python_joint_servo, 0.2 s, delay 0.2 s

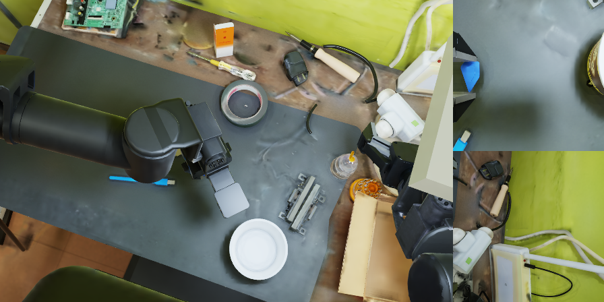R joints -1 -14 -5 -140 -32 82 -13, 463 -219 225, 80 13 -59, 15 -99 -1, 107. L joints -57 39 -96 -114 -29 37 -75, 325 81 50, -1 0 -100, -73 68 1, 35. Camera 157 -23 873, 25 10 -96, 36 -93 0
right.servo_j([-0.023, -0.237, -0.091, -2.448, -0.562, 1.430, -0.225])
right.gripper.move(0.107)
left.servo_j([-1.002, 0.675, -1.675, -1.994, -0.510, 0.654, -1.304])
left.gripper.move(0.035)

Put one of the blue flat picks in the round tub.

left.servo_j([-1.010, 0.682, -1.671, -2.006, -0.510, 0.660, -1.308])
left.gripper.move(0.031)
